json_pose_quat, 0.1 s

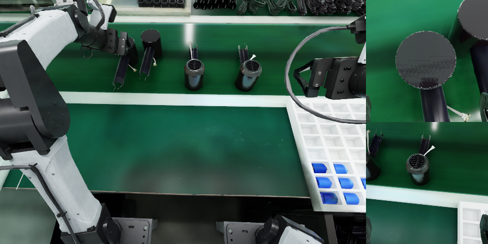R 327 -270 275, 75 14 -65, 14 -99 -5, 98. L 562 262 138, 63 -13 -77, -19 -98 1, 97. Camera 55 5 571, 45 3 -89, 3 -100 -1
{"right": {"position": [0.327, -0.270, 0.275], "rotation": [0.054, -0.906, -0.055, -0.417], "gripper": 0.098}, "left": {"position": [0.562, 0.262, 0.138], "rotation": [0.037, 0.935, -0.088, 0.341], "gripper": 0.097}}

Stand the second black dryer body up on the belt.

{"right": {"position": [0.323, -0.269, 0.279], "rotation": [0.048, -0.897, -0.087, -0.431]}, "left": {"position": [0.565, 0.262, 0.140], "rotation": [0.035, 0.935, -0.087, 0.342], "gripper": 0.098}}
